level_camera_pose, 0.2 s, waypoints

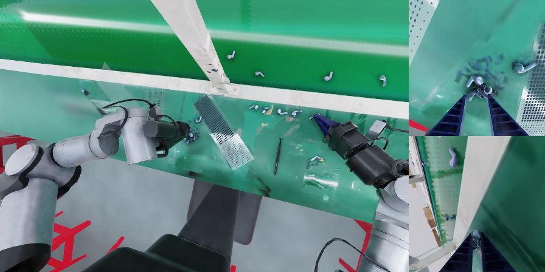R 223 668 44, -40 55 73, 16 83 -53, 13. L -237 640 -21, 0 100 0, 83 0 55, 31. Camera 686, -24 97 -3, 97 24 0
R556667261460555573516583447013 L441660245500600500583500555031

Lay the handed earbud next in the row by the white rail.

R557666260459555573516583447018 L439665246500600500583500556033
